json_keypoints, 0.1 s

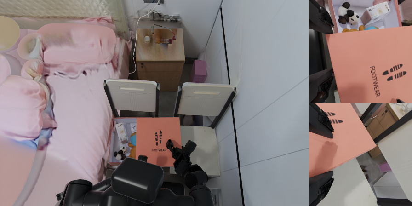R 355 -184 178, 69 7 -72, -29 -88 -37, 82. L 202 29 153, 46 -4 -89, -15 -99 -3, 82. Camera 59 -44 1442, 41 1 -91, 5 -100 1
{"right": {"points": [271.9, -192.2, 263.9, 370.0, -138.8, 196.4, 339.9, -229.2, 158.9]}, "left": {"points": [147.4, 33.2, 260.2, 194.5, -21.8, 151.7, 209.6, 79.4, 155.2]}}

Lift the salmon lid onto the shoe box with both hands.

{"right": {"points": [262.5, -122.7, 260.9, 357.1, -63.1, 193.7, 330.4, -153.6, 153.9]}, "left": {"points": [151.6, 83.8, 265.4, 201.2, 26.3, 159.3, 214.4, 127.9, 159.9]}}
